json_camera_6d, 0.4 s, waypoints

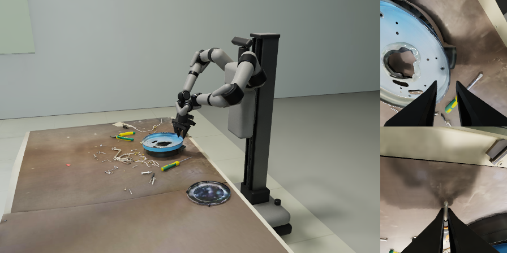R -85 49 2223, -23 97 10, 46 19 -87, 5. L -49 54 1944, -10 92 38, 91 24 -35, 28. Camera 825, 0 -94 -34
{"right": {"position": [-0.085, 0.049, 2.223], "rotation": [0.858, 0.151, 0.490, 0.461, 0.193, -0.866], "gripper": 0.005}, "left": {"position": [-0.049, 0.054, 1.944], "rotation": [0.412, -0.311, 0.857, 0.906, 0.240, -0.348], "gripper": 0.028}}

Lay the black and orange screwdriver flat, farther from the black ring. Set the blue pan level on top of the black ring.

{"right": {"position": [-0.075, 0.034, 2.267], "rotation": [0.845, 0.137, 0.518, 0.489, 0.196, -0.850], "gripper": 0.002}, "left": {"position": [-0.082, 0.086, 1.841], "rotation": [0.645, -0.247, 0.723, 0.763, 0.264, -0.591], "gripper": 0.037}}
